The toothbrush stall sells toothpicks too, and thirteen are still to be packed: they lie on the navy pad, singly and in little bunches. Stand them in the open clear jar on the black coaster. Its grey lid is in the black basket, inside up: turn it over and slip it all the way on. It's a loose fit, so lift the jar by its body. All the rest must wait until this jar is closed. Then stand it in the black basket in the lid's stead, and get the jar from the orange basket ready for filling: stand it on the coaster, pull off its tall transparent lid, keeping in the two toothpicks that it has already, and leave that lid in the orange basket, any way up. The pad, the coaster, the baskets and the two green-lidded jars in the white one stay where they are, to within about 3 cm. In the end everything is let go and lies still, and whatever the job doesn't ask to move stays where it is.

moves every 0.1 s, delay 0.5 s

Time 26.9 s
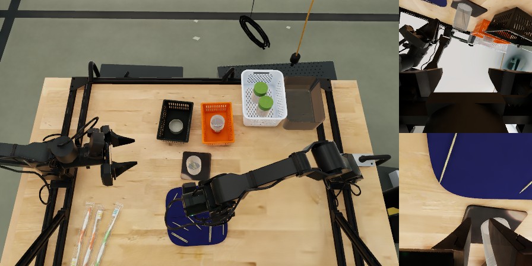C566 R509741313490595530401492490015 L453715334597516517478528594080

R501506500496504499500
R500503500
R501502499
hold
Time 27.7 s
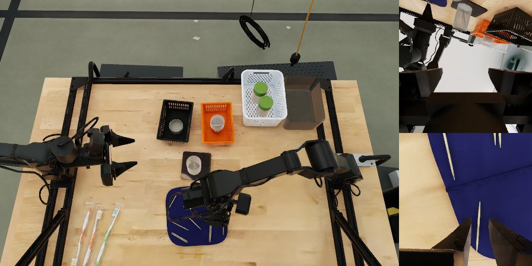C566 R516751304505600500403505524015 L453715334597516517478528594080

R500504500500499499500
R500507500
R500509500500498499500
R500507501
R500505500
R500503500500499500485
R500502500500499500485
R501502500500500500493
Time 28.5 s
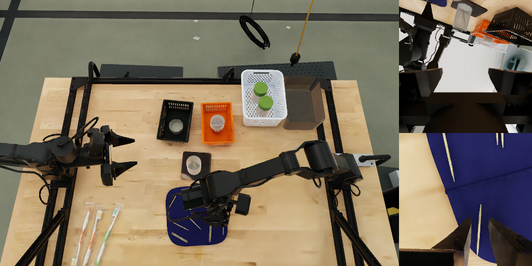C566 R516753304506600500403505523015 L453715334597516517478528594080

R501502500
R501502500
R502502500
hold
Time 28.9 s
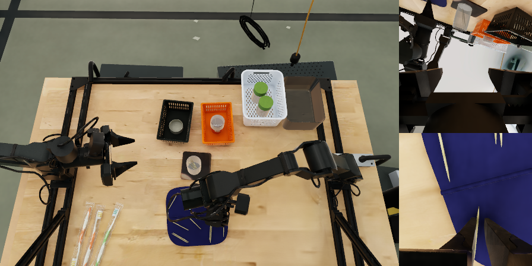C566 R515754304505600500403505522004 L453715334597516517478528594080

R501502500
hold
hold
hold
hold
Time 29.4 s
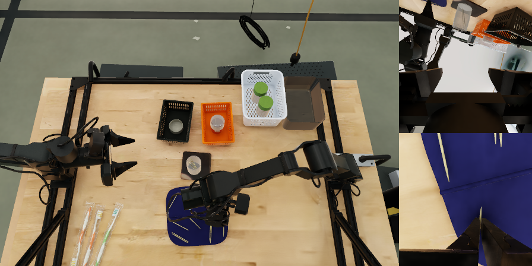C566 R515754304504600500403504522001 L453715334597516517478528594080

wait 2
R501497500498501501500
R501493500496503503500
R498481504490508507500
R493470508484513512500
R484460519479517518500
R479455527476520520500
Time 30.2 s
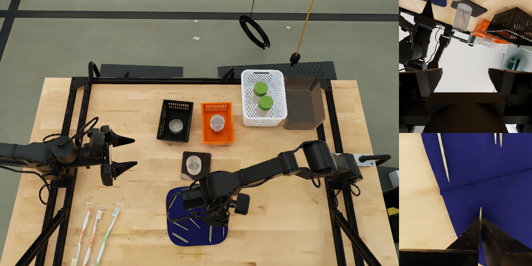C566 R515754304505600499403505522001 L453715334597516517478528594080

R474451535474522522500
R473450539473522522500
R473452540473521522500
R474453540473521522500
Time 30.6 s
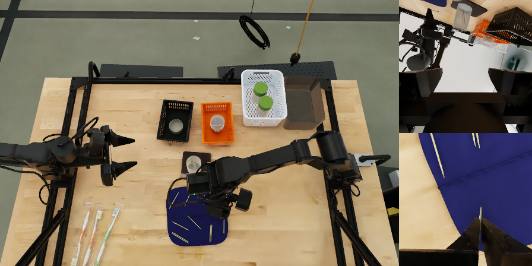C566 R513744307488597480407496538001 L453715334597516517478528594080

R478471532477518519500
R483487525481515515500
R490513513487510510500
R495530507490507507500
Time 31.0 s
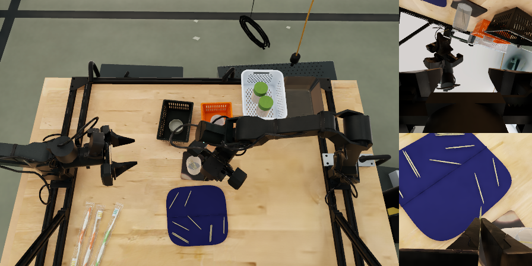C566 R503727320455579459424490565001 L453715334597516517478528594080

R498537501493504505500
R499534501495503504500
R499524500497502502500
R500516501498502501500
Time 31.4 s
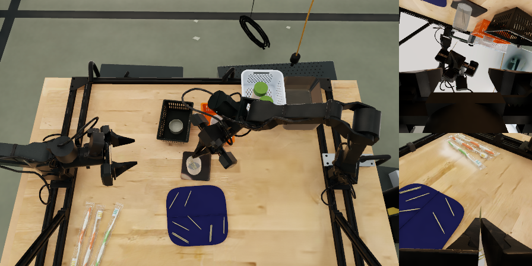C566 R495718332427552455445496584001 L453715334597516517478528594080

R500506500
hold
hold
hold
